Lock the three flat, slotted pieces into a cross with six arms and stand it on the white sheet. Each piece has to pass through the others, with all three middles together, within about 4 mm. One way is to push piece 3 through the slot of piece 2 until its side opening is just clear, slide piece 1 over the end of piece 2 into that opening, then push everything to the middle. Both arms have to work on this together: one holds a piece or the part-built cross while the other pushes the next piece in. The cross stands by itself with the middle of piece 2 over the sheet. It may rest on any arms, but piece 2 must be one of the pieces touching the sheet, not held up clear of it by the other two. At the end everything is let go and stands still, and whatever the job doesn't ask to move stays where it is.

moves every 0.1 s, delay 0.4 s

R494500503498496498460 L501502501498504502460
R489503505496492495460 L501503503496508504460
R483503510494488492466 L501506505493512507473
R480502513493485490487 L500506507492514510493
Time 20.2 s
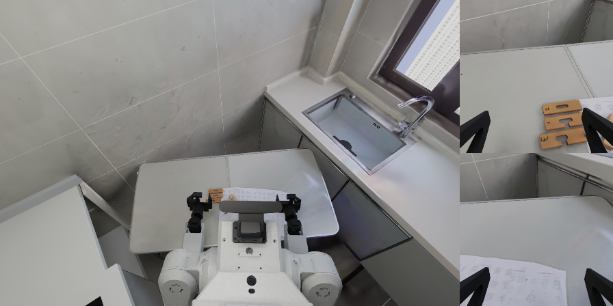C556 R569820396498535594600503501089e565811237 L451820398504536593600500495089e449811240

R478501515492484489500 L499505507492516510500
R480502515492484489500 L499506507492516510500
R481503515492484489500 L498506507492516510500
R481504515493484489500 L499506507492516510500
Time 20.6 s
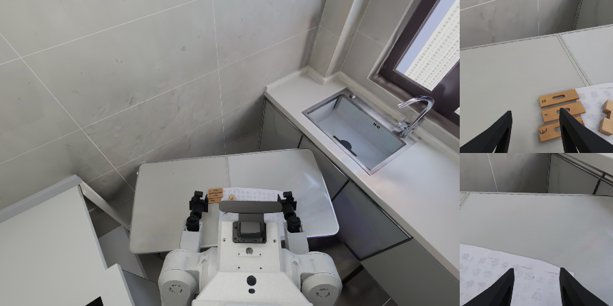C556 R564820398489541591599498513042e572812241 L453823398513543589599504484046e442811242

R482504515493484488500 L498506506493516511500
R482505515493484488500 L497507506493515511500
R483504516493485488500 L497507506492516510500
R485504518493485488500 L496507507492515510500
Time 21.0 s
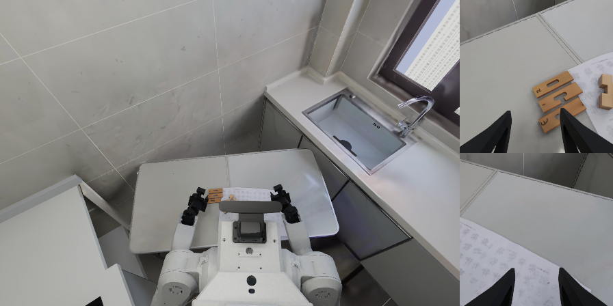C556 R553821403474553581592488537041e588814254 L454827400526556579592511462047e423810251

R484505518493485489500 L494506507492515511500
R485506518493484488500 L495506507492515511500
R484507519492483487500e498497551 L495506506492516510500
R482507519492483487500e481503548 L493505508493515510500
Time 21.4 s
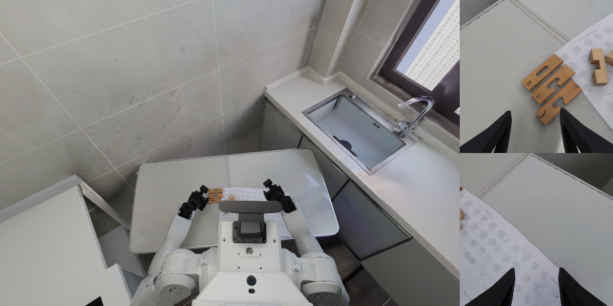C556 R542823408464567565577482561041e603812275 L455832401535570563578516439047e403804264

R477507521492483488500e483498554 L492505508493515510500
R470509516490482489500e496489561 L492505508493515510500
R476506520492482488500e502481564 L492504508493515510500
R482506524493483487500e502478566 L491503510494514510500
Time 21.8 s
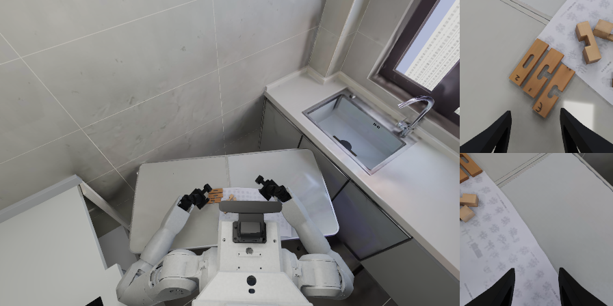C556 R537826413463577551559478577041e609809293 L456837401538581545560515422047e390797279

R481509525492482486500e497476567 L493503510494515510500
R479510522491481487500e491476564 L493503509494514509500
R485507518494485489500e489483548 L493500508496509507500
R487505519495487490500e485485541 L493499509497507506500
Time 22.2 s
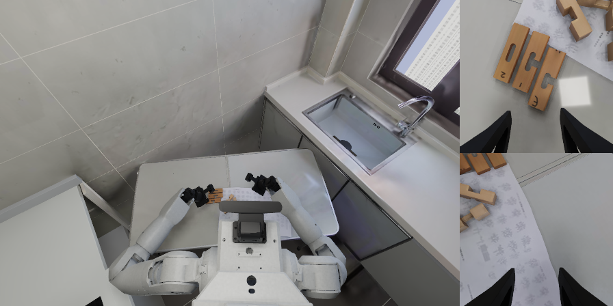C556 R525829416462586533540483590041e605806310 L456842401536590526541510409047e382789293

R487503517496490493500 L495500506497508505500
R490503512497493495500 L496503503496508505500
R493504508498495496500 L495499506498506504500
R497505505499497497500e490500507 L495497506499504503500
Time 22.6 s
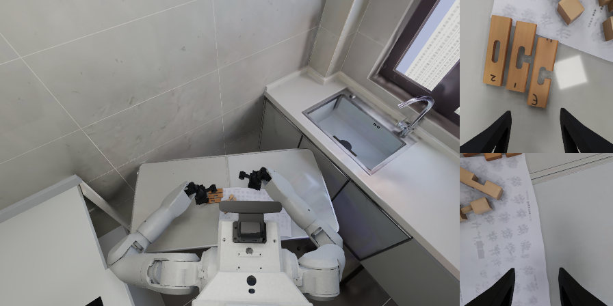C556 R519833420469594517518488598041e603801326 L455844403530594515526507404047e380785304

R498505504498497497500e489501505 L496498504499503503500
R496507503498496497500 L497501501498503503500
R493507503498496497500 L497501501498504503500
R495505505498496497500 L497501502498504503500
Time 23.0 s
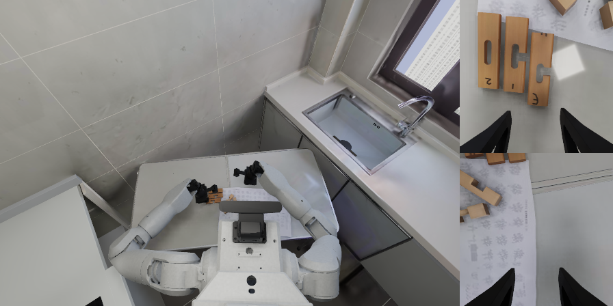C556 R515832424472595512509490599041e598798335 L456846403527596508517503402047e380783310

R497502506499497498500 L498499503499504502500e504502504
R501502505 L499498503e504504501
R502503502 L500498502
R503504500
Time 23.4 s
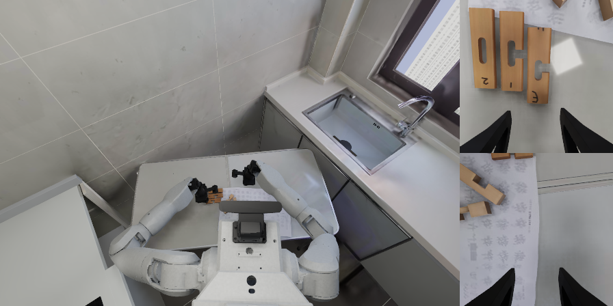C556 R513835424475597506503495600041e595797337 L455848402524597503512500401047e380783312

R502503501 L499501498
R503503501
R502503500
R501502499
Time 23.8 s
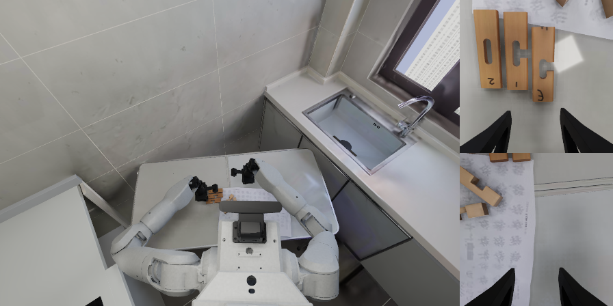C556 R512834426475597506502494600041e594796339 L455847404523597503511501401047e381783313

hold
hold
hold
L500509497
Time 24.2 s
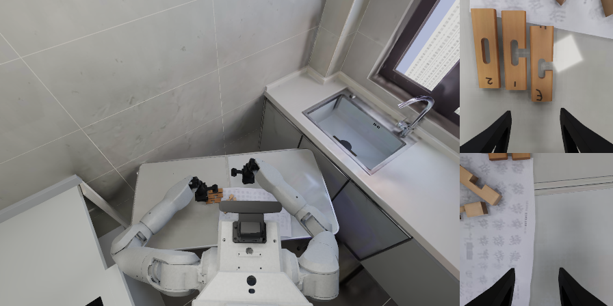C556 R513834426475597506502494600041e594796339 L455847404523597503510500401047e381783313

L501518494
L501524492
L503522493
L503516496500499500500
L502512500
L501510501
L501507501
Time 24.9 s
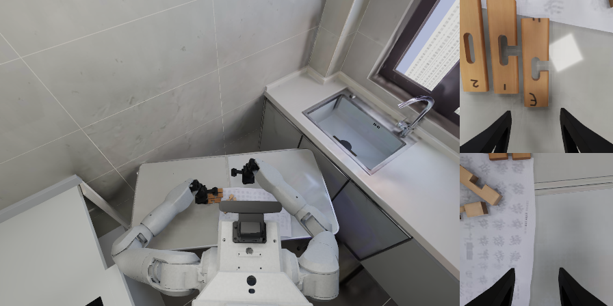C556 R513834426476597506502494600041e594796339 L454853401523597502510500401047e382785311

L504504501
L507503501e508508499
L507502502e508508499
L506505500500500499487
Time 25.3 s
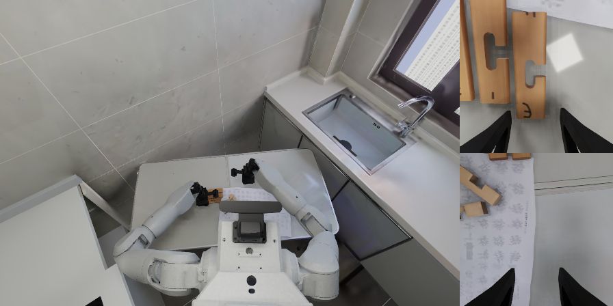C556 R513834426476597506502494600041e594796339 L454858401522597503511500401047e384787310

L503507499499500499487
L502506498499500499492
L502506495498500500466
L501506495498500500466
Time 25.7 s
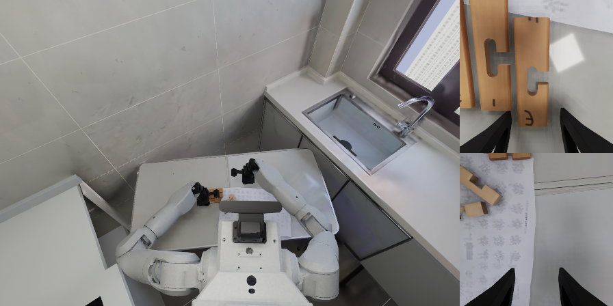C556 R513834426476597506502494600041e594796339 L456859402522597504511501401042e385789310

L502506493498500500473
L502506493498500500473
L502505493498500500473
L502505494
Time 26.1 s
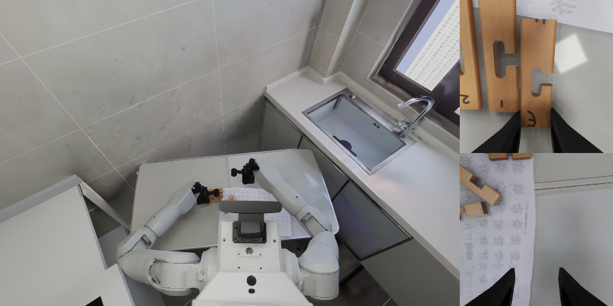C556 R513834426476597506502494600041e594796339 L456859403523597505511503401028e386789310

L502505494
L502505494
L502505494
L502505494
L502505494
L502505494
L502505494
L502505494
L502505494
L502504494
L502505494
L502505494
L501495494498501500490
L500486493498502501490
R489500498499500499500 L496473492500509503490
R478500496499499499500 L490461500504514506490
R465500494499498499500 L482456508507514507490
R459497494499497500500 L479458511508512506490
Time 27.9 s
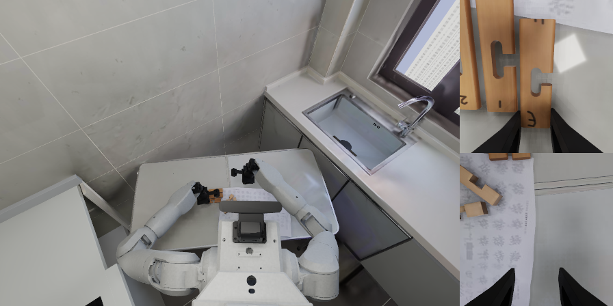C556 R513834426476597506502494600041e594796339 L456859401522597503510501401027e385788310

R465496496 L482469506506510505490
R468500497499498499500 L481474499505510505490
R466504495 L480473496505512505490
R471505496499499499500 L480474497505510505490
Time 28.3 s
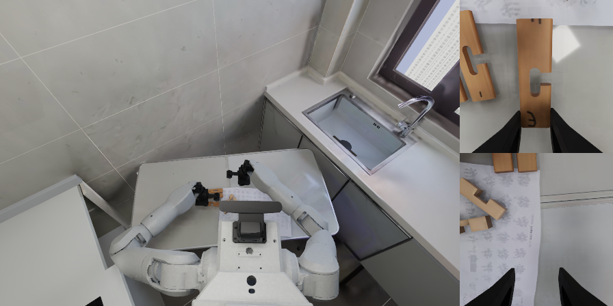C556 R502836423478597504499495600041e588797342 L453847396515599500490501400027e378781311

R471507495498497499500 L479477501505507504490
R475510497498497499500 L484481502505506503490
R480510499499498499500 L486484501504506503490
R483508498499498499500 L489485502504505502490
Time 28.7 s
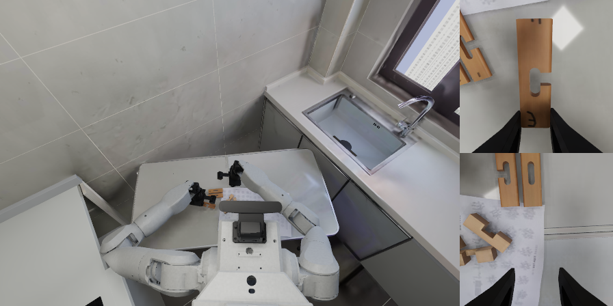C556 R491838422479598502497497600041e579796345 L447841391509600499475502403027e372773310

R489505498 L492488503503503501490
R494506500e489503497 L495490505503501500490
R496507500500499500500e491504496 L498492507503500500490
R497508500499499500500 L499492507503500500490
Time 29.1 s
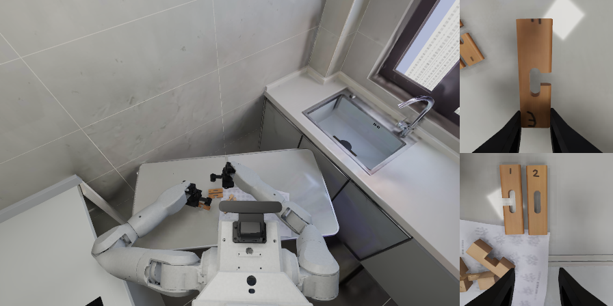C556 R483841420480598500494499600041e572797346 L442837390506600501468503405027e368768309

R496510496 L500492507503500500490
R496509497499498499500 L500492508503500500490
R496508498 L500492508503500500490
R497507499 L499495505
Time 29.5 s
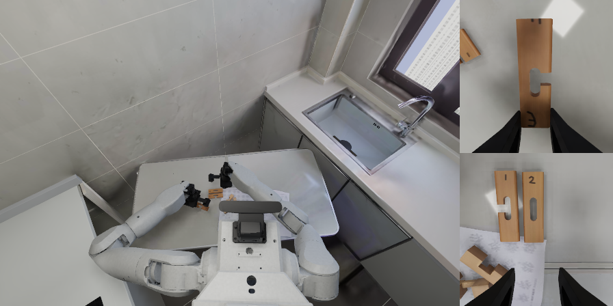C556 R481843422481598501493498600041e569797346 L441836389505600502466503406027e367767308

R498503499 L499495505
R498501499 L499497503
L500499502
hold
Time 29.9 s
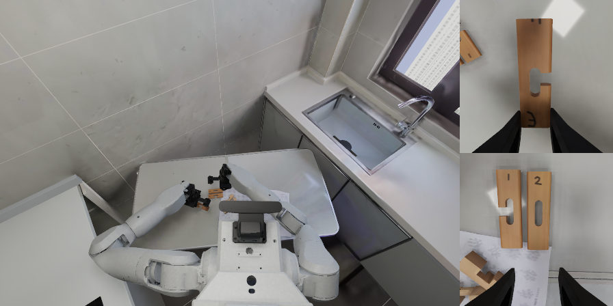C556 R480847421482598499491499600041e567797345 L441836390505600502466504406027e367767308

hold
hold
R503510499
R507520499499499500500
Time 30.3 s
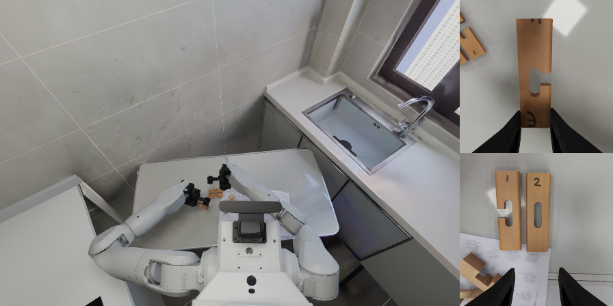C556 R480847421482598499491499600041e567798345 L441835391505600503466505406027e367766308

R508527497
R506529496
R502520497
R500511498
R491502499
R484500498
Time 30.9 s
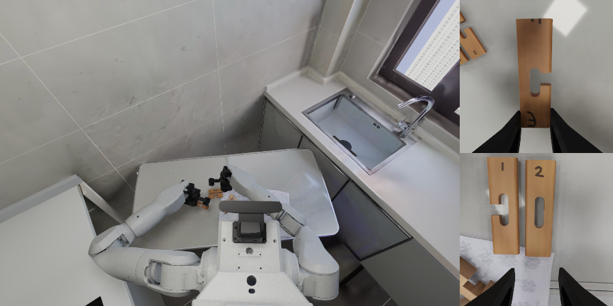C556 R482856421483598499490499600041e566799343 L441835391505600504466505406027e367766308

R486499499e485502497
R487500498e486502496
R489501497
R489501497
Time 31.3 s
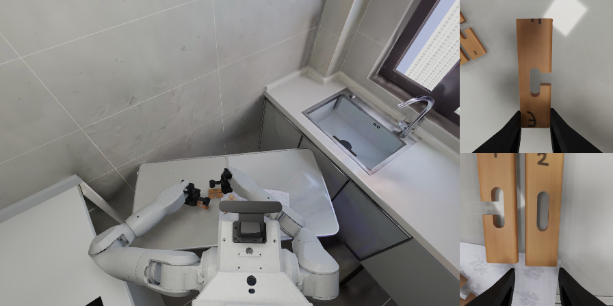C556 R481859420482598498491500600041e565800342 L441835391505600504466505406027e367766308

R492500498
R497503500500499500493
R498505500500499500493
R500508500500500500495
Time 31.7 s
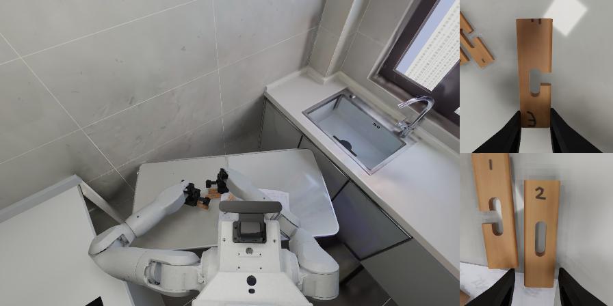C556 R475858420482598498490500600041e559800341 L441835391505600504466505406027e367766308

R501508500
R502508500501500499465
R502508499501500499465
R502508500501500499473e497504494
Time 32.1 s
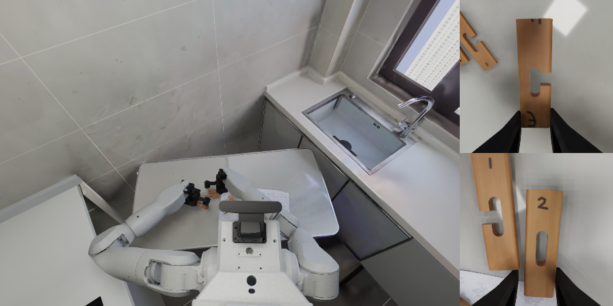C556 R474859419482598497490501599035e558800341 L441835391505600504466505406027e367766308

R502508500501500499473e497504494
R502508499501500499473
R502507499
R502507499
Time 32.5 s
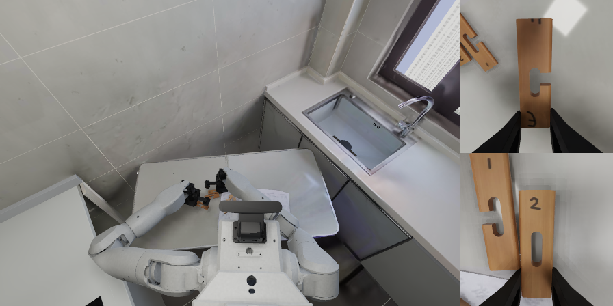C556 R474859419481598497490501599027e558800341 L441835391505600504466505406027e367766308

R502507499
R502507499
R502507499
R502507499
R502507499
R501507499
R501507499
R502507499
R503508499
R502507499
R502507499
R502498499
R503489499
R503480498506497503490
R505475501511495508490
R508477501514493510490
R511484498514493509490
